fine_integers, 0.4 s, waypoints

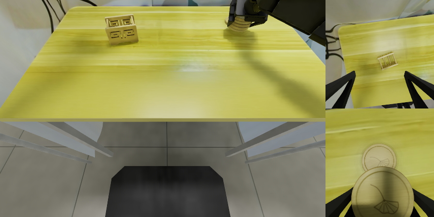R 765 -278 24, 48 -8 -87, -14 -99 2, 76. L 741 221 272, 31 -5 -95, -13 -99 1, 99. Base. Camera 217 25 310, 49 0 -87, 0 -100 0
76522,-27787,2402,29859,-1988,7704,7615,74081,22134,27163,30680,-2002,4970,9916,0,0,0

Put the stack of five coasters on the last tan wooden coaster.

76937,-27534,3427,29877,-2021,7992,6288,74084,22119,27166,30673,-2003,4971,9916,-1,0,1
